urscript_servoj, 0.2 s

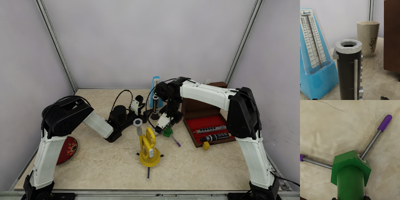R joints 44 126 114 -74 -1 -97, 316 -91 91, 3 5 -100, 62 78 6, 26. L joints -41 126 57 69 5 0, 411 19 120, 69 -72 0, -72 -69 0, 56. Camera -170 7 659, 77 0 -64, 0 -100 0
servoj([0.7699, 2.1974, 1.9826, -1.2971, -0.0095, -1.6993]) # right
rq_move(184) # right
servoj([-0.7225, 2.1985, 0.9926, 1.2030, 0.0889, 0.0043]) # left
rq_move(105) # left

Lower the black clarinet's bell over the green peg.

servoj([0.7712, 2.2035, 1.9788, -1.3155, -0.0067, -1.7048]) # right
rq_move(202) # right
rq_move(104) # left
